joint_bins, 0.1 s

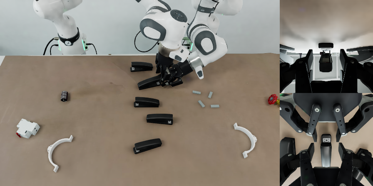R joints 38 23 21 -106 -16 122 -37, 349 98 60, 2 -11 -99, 97 24 0, 58. L joints -23 -2 -6 -159 -114 132 -24, 347 107 25, 20 -83 -51, 97 24 0, 54. Camera 1038 -34 891, -58 3 -81, 3 100 2

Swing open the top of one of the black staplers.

128 129 128 128 128 128 128 142 128 129 128 129 127 128 128 143
